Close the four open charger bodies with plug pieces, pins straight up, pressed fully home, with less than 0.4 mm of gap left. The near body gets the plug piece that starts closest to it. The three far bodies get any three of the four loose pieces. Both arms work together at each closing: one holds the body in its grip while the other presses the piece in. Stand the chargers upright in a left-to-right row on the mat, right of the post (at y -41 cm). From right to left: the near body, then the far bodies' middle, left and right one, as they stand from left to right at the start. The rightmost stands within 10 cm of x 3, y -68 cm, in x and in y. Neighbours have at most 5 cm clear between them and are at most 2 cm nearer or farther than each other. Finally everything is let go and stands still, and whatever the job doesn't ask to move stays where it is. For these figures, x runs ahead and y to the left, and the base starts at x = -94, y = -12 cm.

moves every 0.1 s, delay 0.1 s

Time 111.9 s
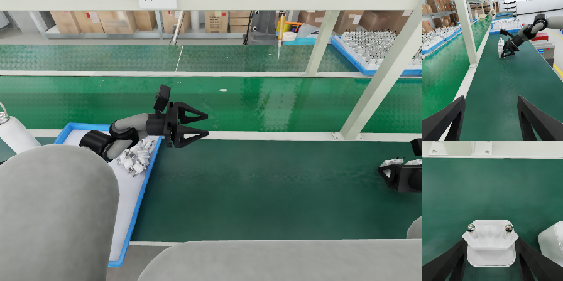C546 R635632346500562578600500500049e601594229 L499587348600504505504513401053e417570262

R499488485
R498477475
R493470470
R495463471
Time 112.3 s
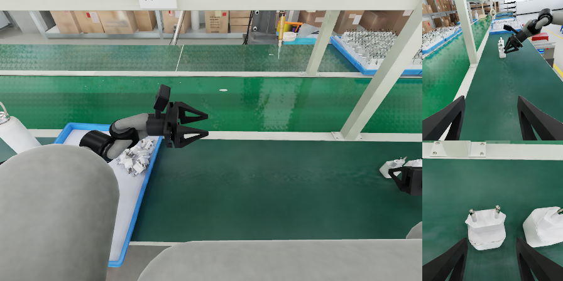C546 R637625339503562579600498498049e600593224 L498587348600504505504513401053e417570262

R493462475
R493469482
R493477489e494502497
R494491494e494503500
